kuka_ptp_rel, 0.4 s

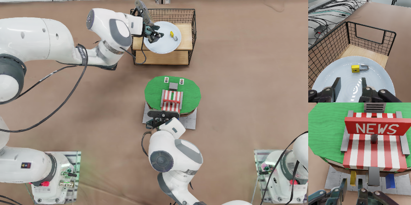R joints -25 -63 105 -125 38 140 65, 198 15 125, 57 -6 -82, -9 -100 1, 21. L joints -4 30 -42 -108 -57 175 88, 588 24 229, 33 -70 -64, -91 -42 0, 36. Camera -41 28 1065, 32 2 -95, -1 -100 -3

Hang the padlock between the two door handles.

R: PTP_REL {A1 2.26, A2 0.46, A3 -2.18, A4 0.04, A5 -1.25, A6 -2.20, A7 0.82}
R: GRIP(22.4)
L: GRIP(35.9)
